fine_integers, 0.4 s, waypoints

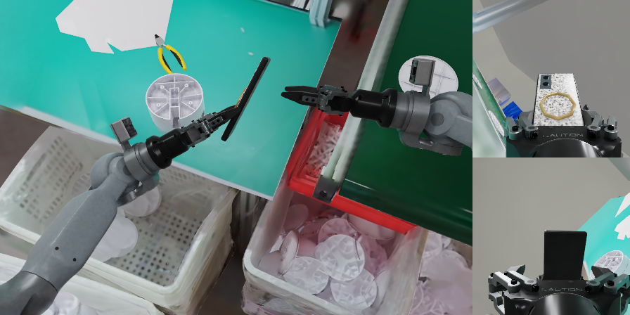R 532 -159 260, 44 90 -3, 61 -32 -72, 101. L 542 -82 220, 8 -91 42, -61 29 74, 76. Camera 109 27 865, 46 -11 -88, -23 -97 0
53216,-15924,25995,-16601,-2535,-9344,10100,54228,-8242,21970,11232,-3055,6247,7600

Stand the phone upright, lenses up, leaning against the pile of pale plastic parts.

53285,-15976,26123,-16562,-2504,-9364,10100,54135,-7987,22767,10896,-2943,6174,5542
